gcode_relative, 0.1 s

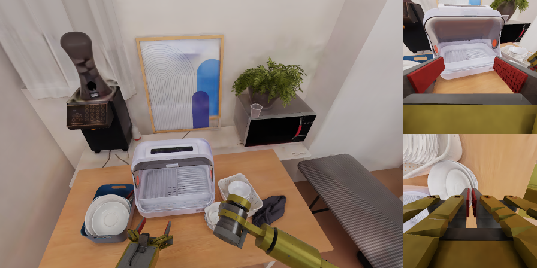R 409 -87 99, 26 3 -96, -96 -10 -27, 4. L 370 156 213, 93 -14 -35, -15 -99 1, 83. Base. Camera 58 0 898, 76 0 -66, 0 -100 0

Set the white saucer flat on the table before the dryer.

T1 G91 G1 X-2.1 Y-1.9 Z4.1 A-0.4 B0.1 C-0.1 S0.0
